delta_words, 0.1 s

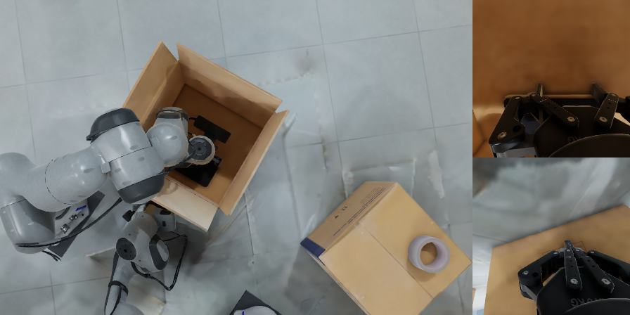R -160 1683 -23, 30 79 53, -70 -20 69, 0. L -53 1743 92, 0 100 1, 87 0 -50, 88. Camera 1751, 4 100 4, 100 -4 0

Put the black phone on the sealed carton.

R right 0 tipaway 0 L left 6 up 1 near 7 tipnear 1
